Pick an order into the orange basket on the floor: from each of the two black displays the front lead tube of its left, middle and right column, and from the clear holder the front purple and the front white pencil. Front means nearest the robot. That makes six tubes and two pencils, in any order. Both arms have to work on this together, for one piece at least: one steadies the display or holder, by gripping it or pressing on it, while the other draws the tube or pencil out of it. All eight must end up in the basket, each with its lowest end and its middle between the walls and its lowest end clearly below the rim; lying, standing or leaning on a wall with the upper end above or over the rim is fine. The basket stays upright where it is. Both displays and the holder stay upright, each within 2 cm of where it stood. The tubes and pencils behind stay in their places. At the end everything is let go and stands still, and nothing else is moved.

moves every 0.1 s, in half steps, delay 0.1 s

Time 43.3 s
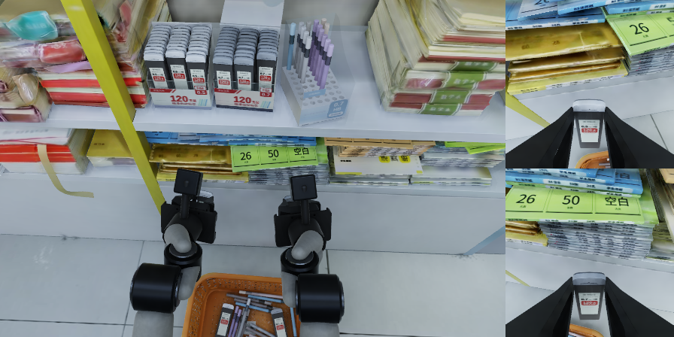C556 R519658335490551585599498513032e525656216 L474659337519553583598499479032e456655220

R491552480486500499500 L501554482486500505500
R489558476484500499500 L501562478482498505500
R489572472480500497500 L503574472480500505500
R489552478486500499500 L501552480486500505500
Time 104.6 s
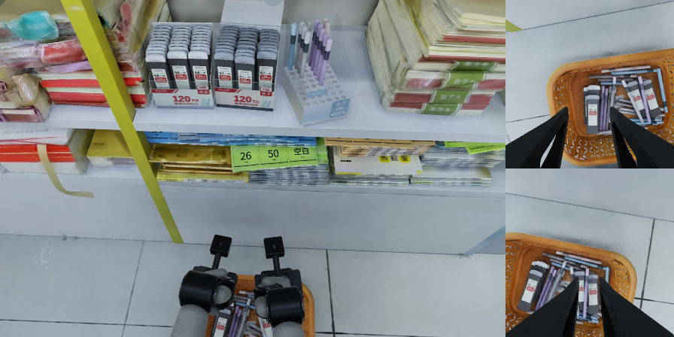C556 R512716313496589545599498512022e522656214 L479718311507595532598500479045e459654221

L502506498
L500504498
hold
hold
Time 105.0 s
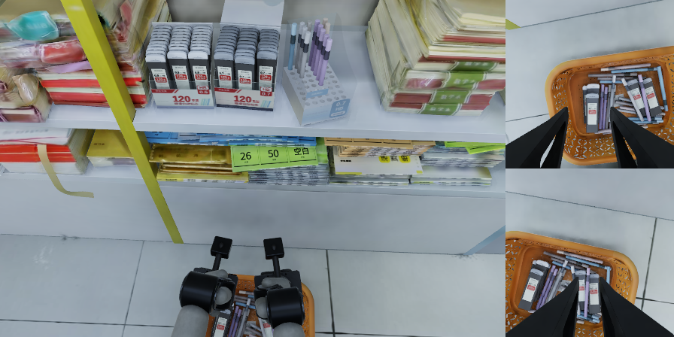C556 R512717312496590544599499513022e522656214 L479719310507595531598500479045e459654221

hold
hold
hold
hold
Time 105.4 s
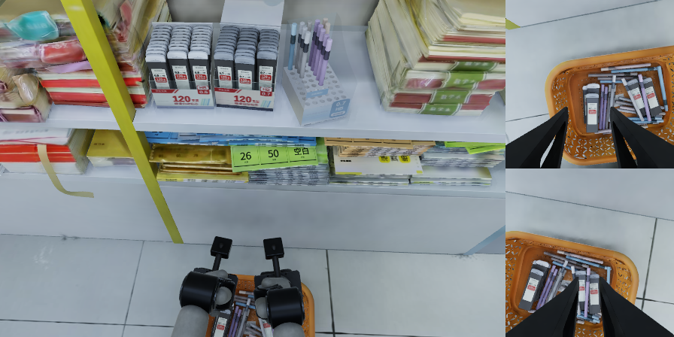C556 R512717313496589544599499513022e522656214 L479719310507595531598500478045e459654221

hold
hold
hold
hold
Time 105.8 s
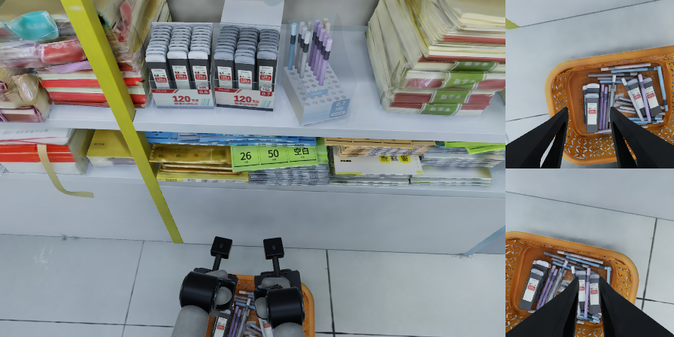C556 R512717313496589544599499513022e522656214 L479719310507595531598500478045e459654221

hold
hold
hold
hold
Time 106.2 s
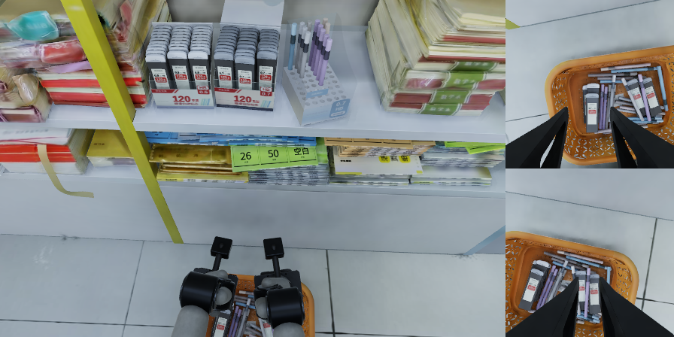C556 R512717313496589544599499513022e522656214 L479719310507595531598500478045e459654221

done
